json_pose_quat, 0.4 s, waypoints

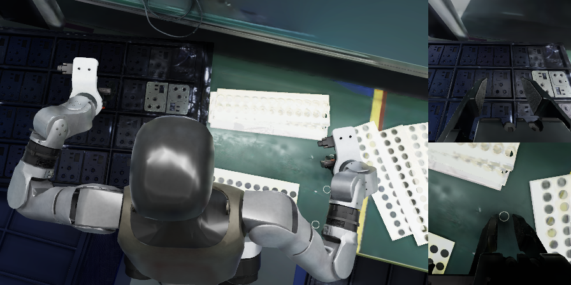R 181 -316 12, 48 11 -87, 21 -98 -1, 24. L 314 215 99, 71 -3 -70, -4 -100 0, 57. Camera -133 -55 1151, 29 1 -96, 4 -100 0
{"right": {"position": [0.181, -0.316, 0.012], "rotation": [0.030, -0.961, -0.101, -0.255], "gripper": 0.024}, "left": {"position": [0.314, 0.215, 0.099], "rotation": [0.007, 0.922, -0.018, 0.388], "gripper": 0.057}}

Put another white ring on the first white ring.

{"right": {"position": [0.183, -0.315, 0.012], "rotation": [0.032, -0.961, -0.099, -0.256], "gripper": 0.008}, "left": {"position": [0.314, 0.214, 0.099], "rotation": [0.007, 0.921, -0.017, 0.388]}}
